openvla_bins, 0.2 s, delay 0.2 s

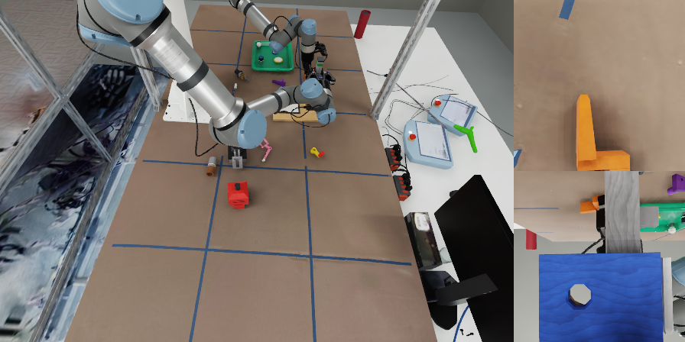R 295 -479 1256, 2 -82 57, -100 -2 2, 30. L 307 -585 1604, 13 53 83, 22 81 -55, 20. Camera 1005, 1 -57 -82

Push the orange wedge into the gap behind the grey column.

128 128 128 128 128 128 0 128 122 119 128 128 128 2
